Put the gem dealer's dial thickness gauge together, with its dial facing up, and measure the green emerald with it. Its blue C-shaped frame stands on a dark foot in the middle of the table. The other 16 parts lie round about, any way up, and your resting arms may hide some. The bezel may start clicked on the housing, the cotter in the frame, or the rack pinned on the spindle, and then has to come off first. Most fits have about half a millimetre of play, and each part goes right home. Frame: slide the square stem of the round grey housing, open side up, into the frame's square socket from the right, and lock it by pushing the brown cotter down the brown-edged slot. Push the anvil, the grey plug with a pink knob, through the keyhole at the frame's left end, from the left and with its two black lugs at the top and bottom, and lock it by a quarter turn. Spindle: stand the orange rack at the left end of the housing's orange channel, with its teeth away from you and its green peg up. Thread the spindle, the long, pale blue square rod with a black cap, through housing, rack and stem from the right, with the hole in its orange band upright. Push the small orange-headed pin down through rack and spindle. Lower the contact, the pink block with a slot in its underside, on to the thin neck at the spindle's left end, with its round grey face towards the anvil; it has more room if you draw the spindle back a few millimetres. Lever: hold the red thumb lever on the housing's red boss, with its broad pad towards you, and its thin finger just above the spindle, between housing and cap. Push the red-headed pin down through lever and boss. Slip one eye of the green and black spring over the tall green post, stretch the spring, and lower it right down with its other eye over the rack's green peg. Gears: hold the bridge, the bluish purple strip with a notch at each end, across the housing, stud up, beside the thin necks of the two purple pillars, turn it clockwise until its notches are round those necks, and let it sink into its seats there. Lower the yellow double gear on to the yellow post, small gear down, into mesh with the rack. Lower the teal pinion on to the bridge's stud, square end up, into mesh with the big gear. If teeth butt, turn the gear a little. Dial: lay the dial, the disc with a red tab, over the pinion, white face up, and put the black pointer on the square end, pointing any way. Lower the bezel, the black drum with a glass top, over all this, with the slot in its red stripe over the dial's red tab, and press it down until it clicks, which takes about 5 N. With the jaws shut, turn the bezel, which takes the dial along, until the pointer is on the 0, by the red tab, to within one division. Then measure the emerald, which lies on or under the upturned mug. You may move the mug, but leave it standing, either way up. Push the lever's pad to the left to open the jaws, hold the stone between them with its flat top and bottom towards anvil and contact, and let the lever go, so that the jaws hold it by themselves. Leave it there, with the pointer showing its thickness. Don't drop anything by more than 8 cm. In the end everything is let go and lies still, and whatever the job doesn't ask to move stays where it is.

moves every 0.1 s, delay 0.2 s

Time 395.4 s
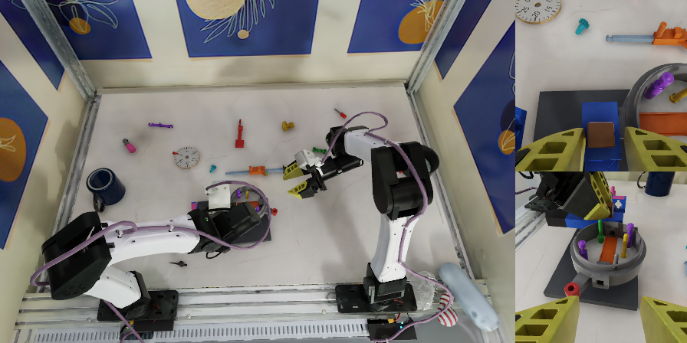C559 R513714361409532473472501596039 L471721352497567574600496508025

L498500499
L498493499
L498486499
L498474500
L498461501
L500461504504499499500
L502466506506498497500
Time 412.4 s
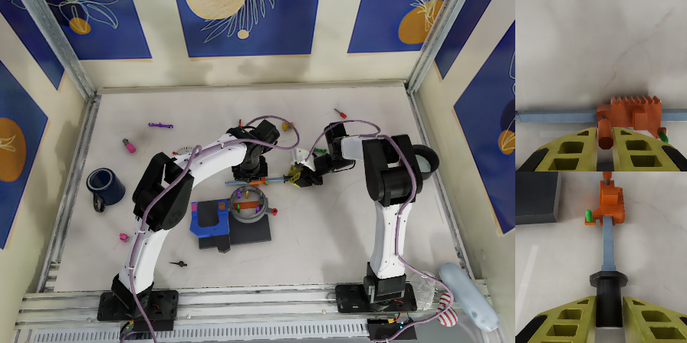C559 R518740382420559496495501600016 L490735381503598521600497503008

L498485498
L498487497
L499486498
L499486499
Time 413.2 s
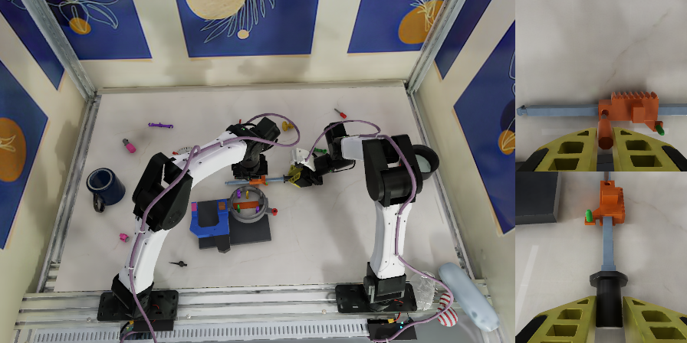C559 R518740382420559496495501600016 L490733381502598520600498503008

L501494501
hold
L500503499
L500503499
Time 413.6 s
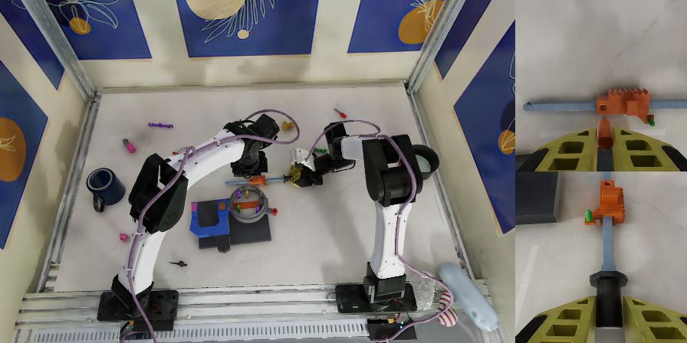C559 R518740382420559496495501600016 L490729381504597522600496503008

L500503500
L500503500
L500503499
L500502500
L500503500
L500502500
L500502499
L505502499
L510502499499499501492
L516502500
L519504501
L520512497497499502492
L517516494496499503492
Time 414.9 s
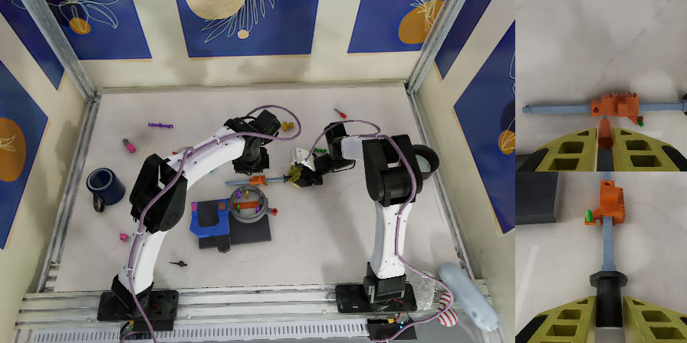C559 R518740382420559496495501600016 L491726383505597524600494503008

L514516495496499503492
L509514496497498503492
L506516497498498502492
L504519497498498502492
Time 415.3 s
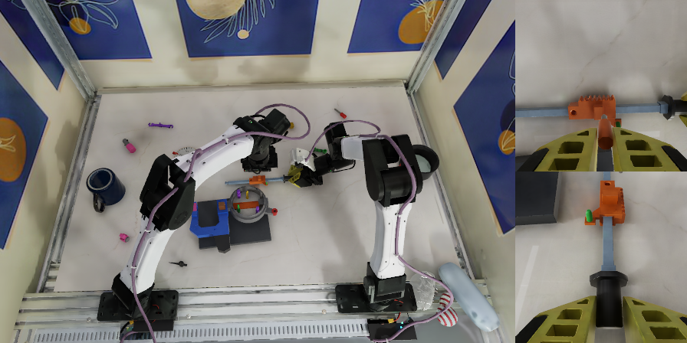C559 R518740382419559496495501600016 L498726384506597524600494501008

L504521497
L503523496498499502492
L501526494497499503492
L501527494497499503492
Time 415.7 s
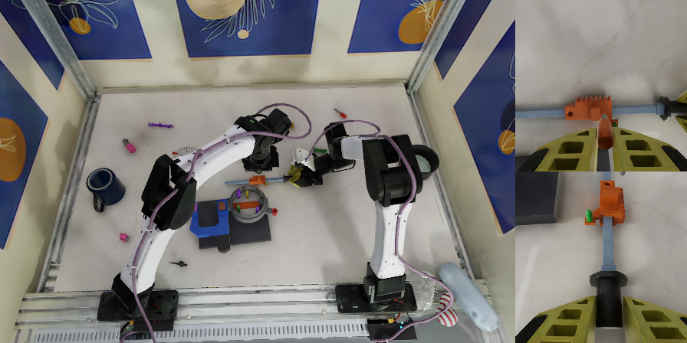C559 R518740382419559496495501600016 L498726384506597524600494502008

L502525494497499503492
L503523496498499502492
L503522496498499502492
L503522496498499502492
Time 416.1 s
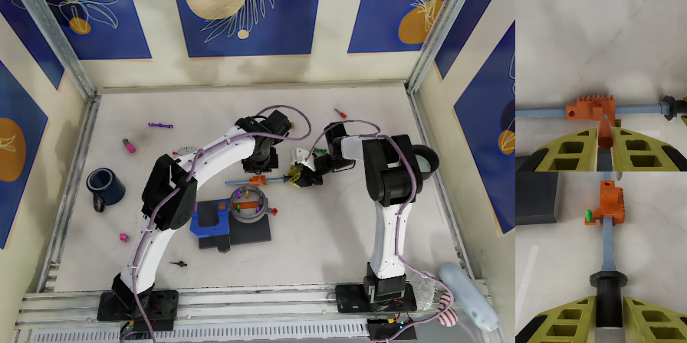C559 R518740382419559496495501600016 L498727383505597523600494502008

L503521495498499502492
L502519496498499502492
L501512497
L501503500
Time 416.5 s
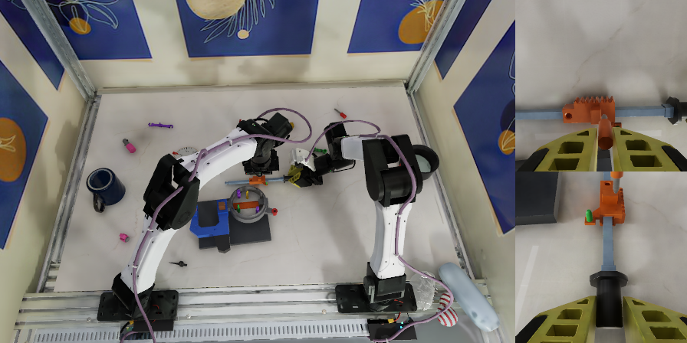C559 R518740382419559496495501600016 L498730383504598522600496502008

L500498502
L500498501
L499498500
hold
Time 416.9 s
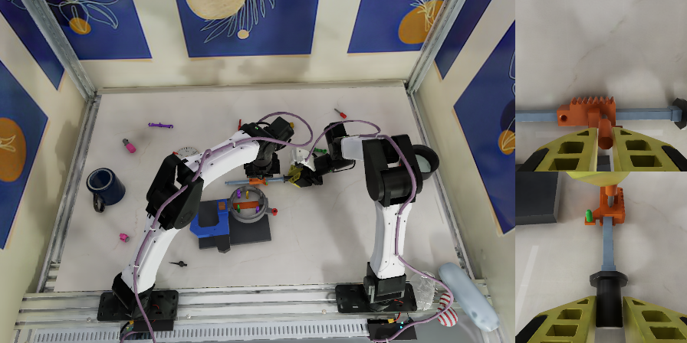C559 R518740382419559496495501600016 L499733382503598521600496503008

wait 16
R503500498
R507500497 L501498501
R511500497499499500490
R515499496 L501498501
R520499495 L501498501
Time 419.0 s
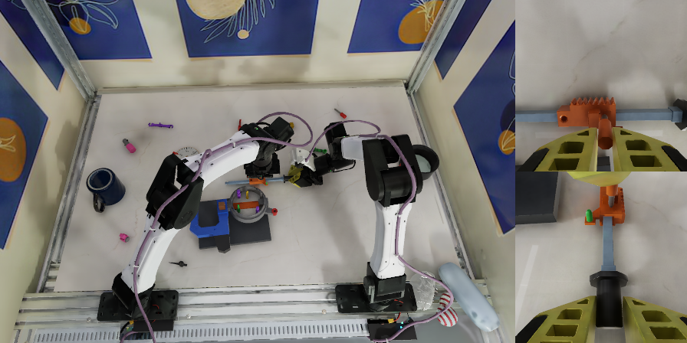C559 R519740382420559496495500600016 L498733382503598521600496503008

R521499495 L501498501
R522499495 L501498501
R523499495498498500490 L501498501
R523500494497498501490
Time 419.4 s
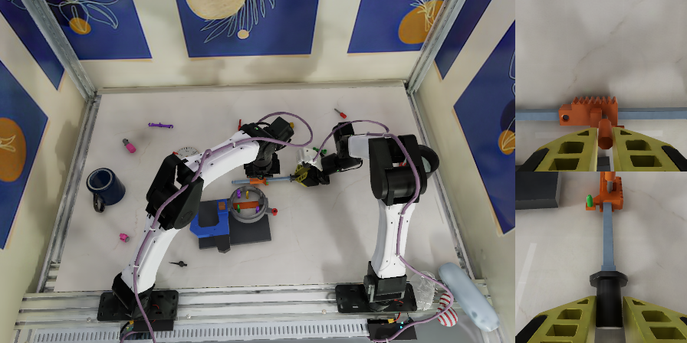C559 R524740383420559497496499600016 L499733382503598522600496503008

R523500494496498501490
R522501493495498501490
R522502491495498501490
R521502490494498502490
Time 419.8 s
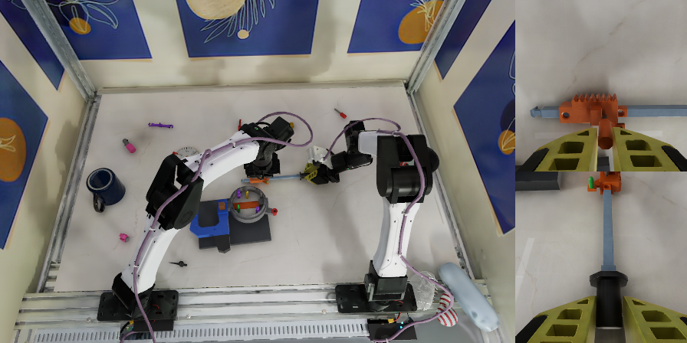C559 R532739384420560498495497600016 L499733382503598522600496503008

R522502489494499502490
R521503489493499502490
R521503488493499501490
R521504488492498501490
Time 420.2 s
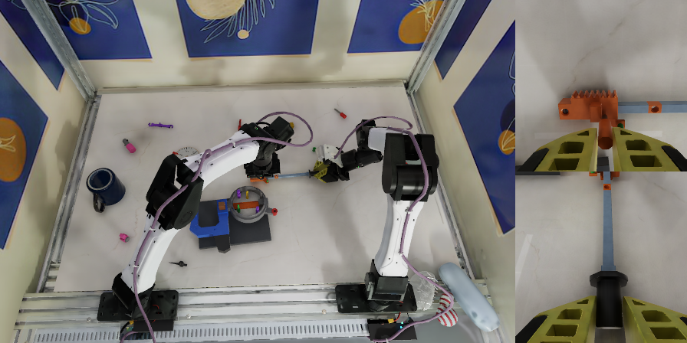C559 R539738385420560499495495600016 L499733383504598522600496503008

R521504486492498501490
R521505486491498501490
R519505484491498501490
R513506484490498501490
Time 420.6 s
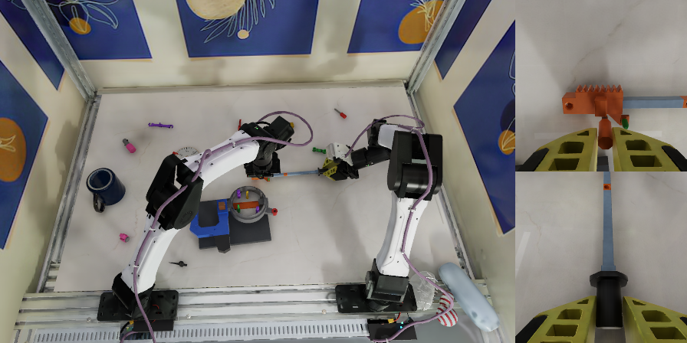C559 R546738387420559500495493600016 L499732383503598522600496503008

R510507483490498500490
R509508483490498500490
R510509483490498500490
R511510485490499500490
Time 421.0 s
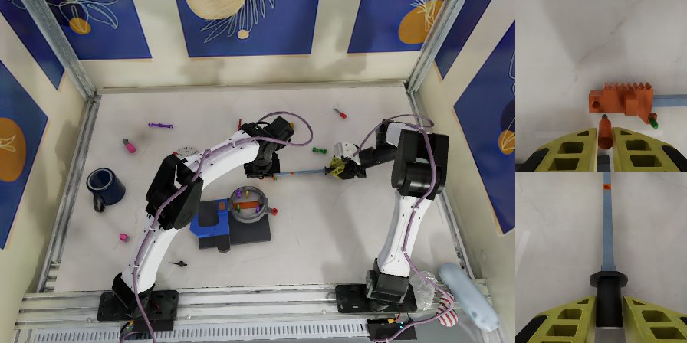C559 R551737387419559500495493600016 L499732382503598521600496503008

R511510485490499500490
R510509486490499499490
R509509486490499499490
R507509485489499499490
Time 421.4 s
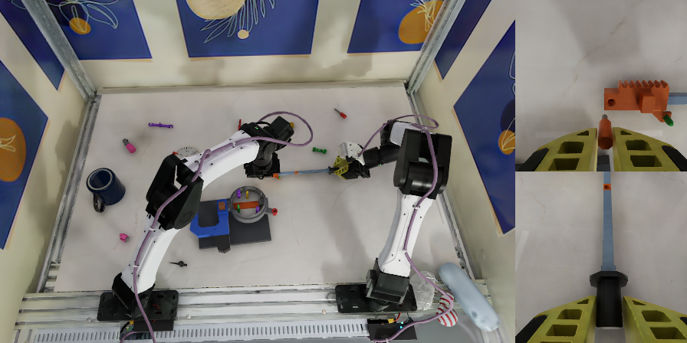C559 R554737388419558501496492600016 L499732382503598521600496503008

R504510483489499499490
R502510482489499499490
R501510482489499499490
R501510482489499499490
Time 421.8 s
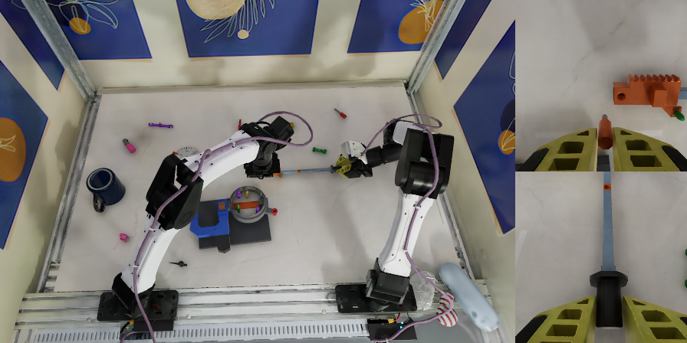C559 R556737388419558502496491600016 L499732382503598522600496503008

R501510482489499499490
R501509483490499499490
R501507486491499499490
R501504490494499500490
R500502493496499500490
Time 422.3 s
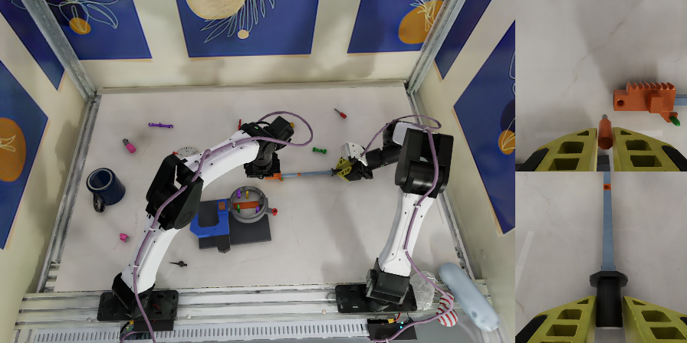C559 R556739386419559498496497600016 L499732382503598522600496503008

R500501497
hold
hold
hold
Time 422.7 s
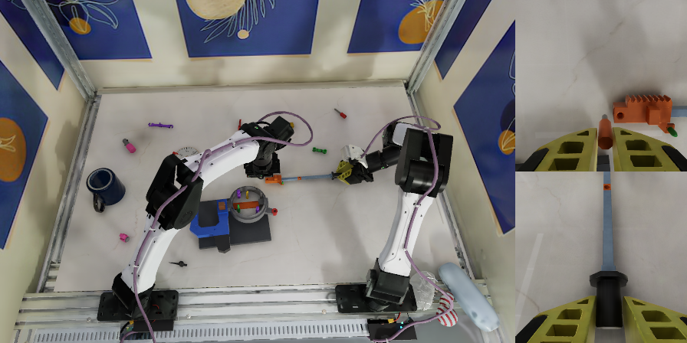C559 R556740384419558495495502600016 L499732382503598522600496503008

hold
R502499501501500499490
R504499502501500498490
R508499502
R512499502
R516499503
R517500503
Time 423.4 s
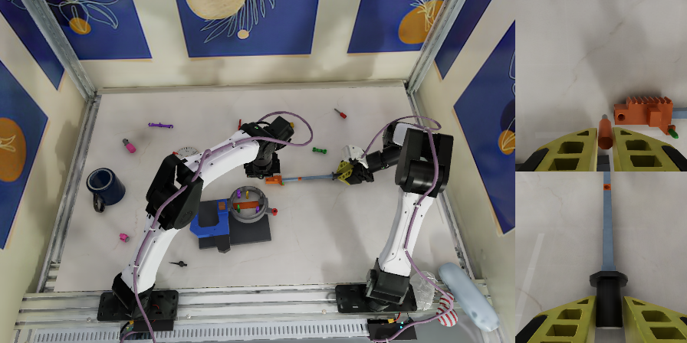C559 R557740383419558495495502600016 L499732382503598522600496503008

R516500502
R515500501
R513500502501501497490
R510500502
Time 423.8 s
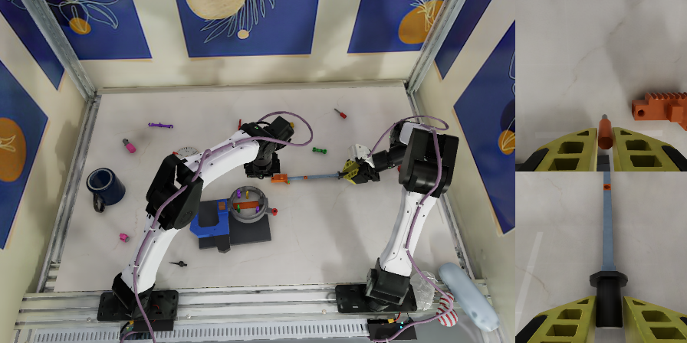C559 R561739384419559496496502600016 L499732382503598522600496503008

R507501502
R505501502
R504501503
R504501503
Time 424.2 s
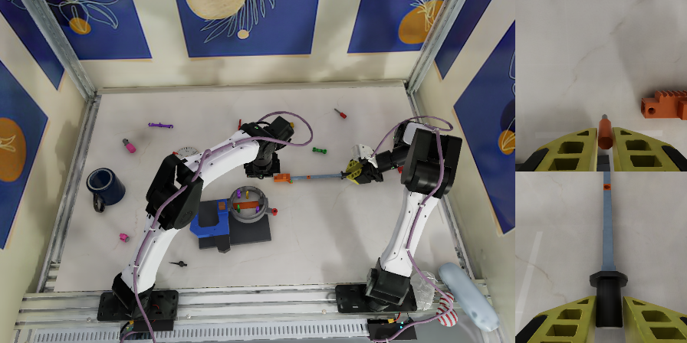C559 R563739384419559497498502600016 L499732382503598522600496503008

R504501503
R503501502
R503501502
R503502501
R503502501
R502502501
R502502501
R502502501
R502502501
R502502501
R502501501
R501501501
R501501501
R501501501
R501501501
R501501501
L506494500501500499492
L511487500503500497492
L524487501506500493492
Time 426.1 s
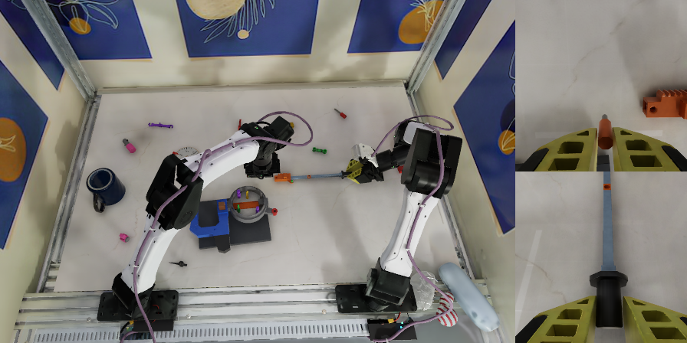C559 R564739384420560497497502600016 L499732382503598522600496503008

L532491499508500491492
L529493498507499492492
L530493500507498492492
L526495502506497493492
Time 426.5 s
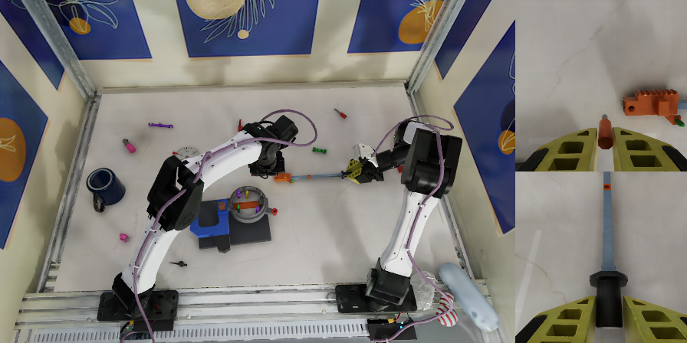C559 R564739384420560497497502600016 L504730383508596525600491501008

L522495504506497494492
L523497504505498496492
L521500504504498498492
L519504503502498499492
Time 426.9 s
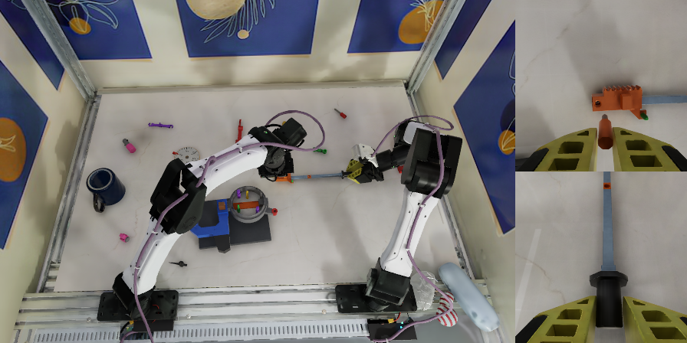C559 R564739384420560497497501600016 L511728382514595529599485501008

L513508500
L507511498500498503492
L504513498500499503492
L504514498500499503492
